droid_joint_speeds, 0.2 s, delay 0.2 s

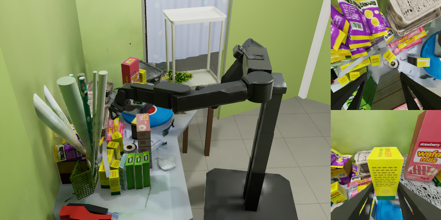R joints -30 -2 30 -80 -2 -35 30, 614 -72 225, 98 -8 -18, -8 -100 0, 47. L joints 87 -21 -96 43 92 8 -61, 693 206 260, 37 -6 -93, -25 -97 -3, 70. Camera 230 1564 1254, 12 -82 -56, -99 -15 0

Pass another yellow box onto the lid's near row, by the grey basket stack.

[-0.20, -0.03, 0.03, 0.31, -0.03, -0.31, -0.06, 0.60, -0.22, 0.04, 0.06, -0.22, 0.01, 0.08, 0.21, 0.30]
